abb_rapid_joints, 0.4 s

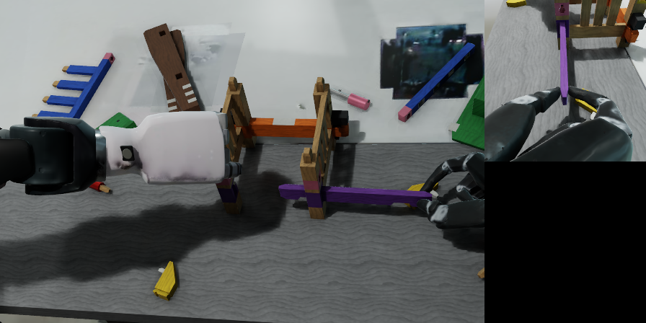R joints -29 -55 52 -1 33 7 -4, 432 -191 48, 5 86 -50, 100 -7 -2, 7, tips 3 95 171, 5 128 182, -7 91 119, -28 92 121, -46 95 119. L joints -68 45 -81 -13 65 -7 -7, 438 48 98, 50 -3 -86, -5 -100 0, 17, tips 14 107 163, 16 150 169, 22 103 108, 41 105 108, 58 110 105. Camera -27 -184 720, 58 25 -77, 16 -97 -19
T_ROB_R: MoveAbsJ [-29.5,-54.6,51.7,-1.2,33.4,7.1,-3.8], vmax, fine, tool0;
T_ROB_R: g_MoveTo 7.0;
T_ROB_R: Set_thumb [2.6,94.8,170.9];
T_ROB_R: Set_index [5.4,127.5,181.9];
T_ROB_R: Set_middle [-7.4,90.6,119.1];
T_ROB_R: Set_ring [-27.5,92.3,121.5];
T_ROB_R: Set_little [-45.9,95.0,119.3];
T_ROB_L: MoveAbsJ [-67.7,45.4,-81.1,-13.0,65.0,-7.3,-6.9], vmax, fine, tool0;
T_ROB_L: g_MoveTo 17.1;
T_ROB_L: Set_thumb [13.8,107.0,162.8];
T_ROB_L: Set_index [16.0,149.7,169.4];
T_ROB_L: Set_middle [21.7,102.8,107.9];
T_ROB_L: Set_ring [41.3,105.4,108.4];
T_ROB_L: Set_little [57.9,109.9,104.6];

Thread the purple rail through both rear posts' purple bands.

T_ROB_R: MoveAbsJ [-31.2,-53.4,53.8,-2.1,32.9,8.3,-5.6], vmax, fine, tool0;
T_ROB_R: g_MoveTo 0.0;
T_ROB_R: Set_thumb [2.6,94.5,171.0];
T_ROB_L: MoveAbsJ [-67.6,45.4,-81.3,-13.1,65.1,-7.3,-6.9], vmax, fine, tool0;
T_ROB_L: g_MoveTo 0.0;
T_ROB_L: Set_thumb [13.8,107.0,162.9];
T_ROB_L: Set_index [16.0,148.9,169.2];
